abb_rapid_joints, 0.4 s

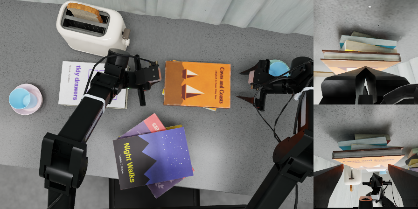R joints -24 152 126 -79 -48 -109, 461 -323 109, 12 74 -66, -98 20 5, 83. L joints -18 141 102 -21 45 54, 479 -27 105, 9 -78 -62, 99 13 -1, 0. Camera 310 -9 961, 10 -2 -99, -1 -100 2
T_ROB_R: MoveAbsJ [-24.1,151.8,126.1,-78.8,-47.7,-109.0], vmax, fine, tool0;
T_ROB_R: g_MoveTo 83.2;
T_ROB_L: MoveAbsJ [-17.7,141.4,102.1,-21.5,45.0,53.6], vmax, fine, tool0;
T_ROB_L: g_MoveTo 0.0;

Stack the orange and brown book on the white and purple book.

T_ROB_R: MoveAbsJ [-22.9,153.2,121.9,-71.6,-48.1,-107.0], vmax, fine, tool0;
T_ROB_R: g_MoveTo 83.8;
T_ROB_L: MoveAbsJ [-18.7,145.6,102.3,-16.6,44.7,52.4], vmax, fine, tool0;
